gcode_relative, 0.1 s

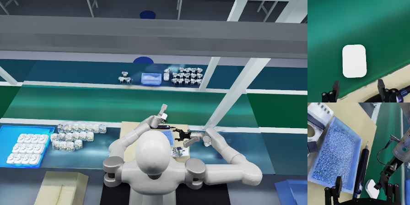R 330 -172 172, 19 85 -49, 62 28 73, 70. L 518 -67 80, 52 -25 -82, -40 -91 2, 70. Camera -134 7 1383, 54 1 -84, 3 -100 1

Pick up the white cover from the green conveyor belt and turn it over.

T1 G91 G1 X3.4 Y0.5 Z2.4 A1.0 B-1.6 C0.4 S70.6
T2 G91 G1 X0.0 Y-0.5 Z-0.3 A0.0 B0.0 C0.0 S70.6
